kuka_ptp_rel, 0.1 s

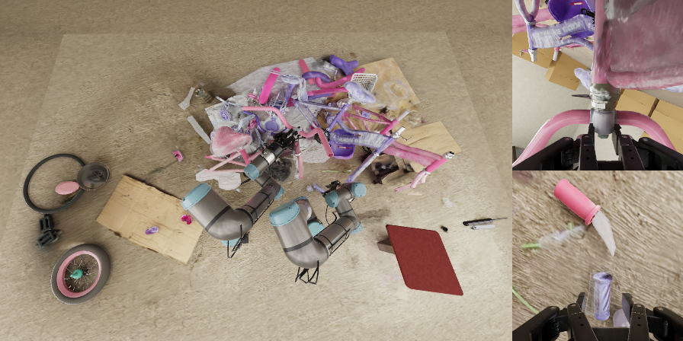R joints 21 -113 149 -120 -80 241, 251 -374 66, 13 15 -98, -77 64 0, 54. L joints 45 -81 129 -227 -92 -26, 509 -107 404, 68 -73 0, 65 62 -44, 27. Camera 94 113 1248, 25 -3 -97, -3 -100 2

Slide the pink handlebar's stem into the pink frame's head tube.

R: GRIP(54.0)
L: PTP_REL {A1 -0.03, A2 0.02, A3 -0.01, A4 -0.02, A5 0.09, A6 -0.06}
L: GRIP(6.2)
